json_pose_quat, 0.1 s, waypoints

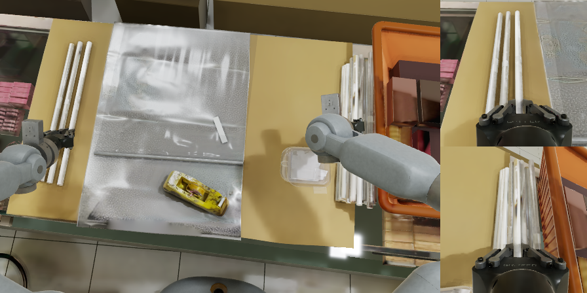R 587 -332 62, 46 -43 -78, -1 -88 48, 14. L 511 461 14, 62 1 -79, 2 -100 0, 15. Camera 103 -9 1155, 33 3 -94, 10 -100 0
{"right": {"position": [0.587, -0.332, 0.062], "rotation": [0.241, 0.942, 0.051, 0.230], "gripper": 0.014}, "left": {"position": [0.511, 0.461, 0.014], "rotation": [0.004, -0.945, -0.011, -0.326], "gripper": 0.015}}

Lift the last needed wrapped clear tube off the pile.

{"right": {"position": [0.586, -0.332, 0.061], "rotation": [0.242, 0.942, 0.052, 0.229], "gripper": 0.000}, "left": {"rotation": [0.005, -0.945, -0.012, -0.326], "gripper": 0.024}}
